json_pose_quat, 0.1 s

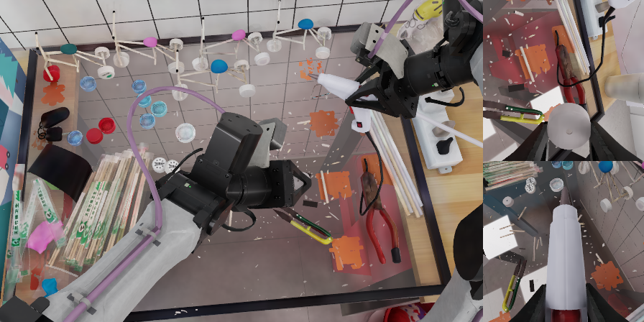R 405 -180 230, 18 68 -71, 91 -40 -15, 24. L 289 -80 162, 19 -75 -64, -24 -66 71, 28. Camera 56 28 853, 38 -3 -93, -8 -100 0
{"right": {"position": [0.405, -0.180, 0.230], "rotation": [0.260, -0.790, -0.483, -0.274], "gripper": 0.024}, "left": {"position": [0.289, -0.080, 0.162], "rotation": [0.405, 0.901, -0.071, 0.136], "gripper": 0.028}}

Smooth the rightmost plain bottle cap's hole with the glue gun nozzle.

{"right": {"position": [0.416, -0.193, 0.211], "rotation": [0.232, -0.850, -0.422, -0.214], "gripper": 0.009}, "left": {"position": [0.264, -0.057, 0.128], "rotation": [0.318, 0.934, -0.092, 0.131], "gripper": 0.022}}
